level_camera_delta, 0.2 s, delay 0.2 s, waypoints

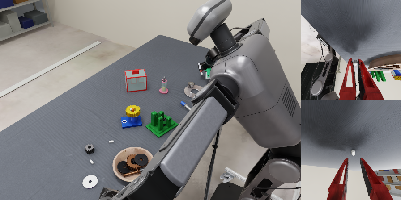R 361 860 1397, -8 84 54, -99 0 -15, 29. L -38 868 465, 35 84 42, -70 -7 71, 9. Camera 906, 0 63 78, 100 0 0

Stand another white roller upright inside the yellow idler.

R500500500500500500501 L483416643547584566491
